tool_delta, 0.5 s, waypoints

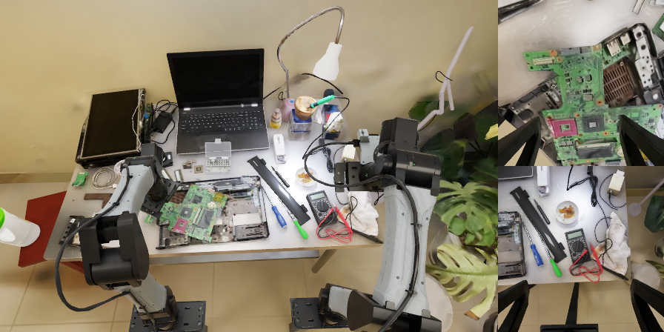R 271 592 358, -1 89 46, 100 0 2, 98. L -272 810 393, -5 100 8, 38 -5 92, 75. Camera 904, 0 83 56, 100 0 0

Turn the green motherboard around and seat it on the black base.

L501503557501498491499
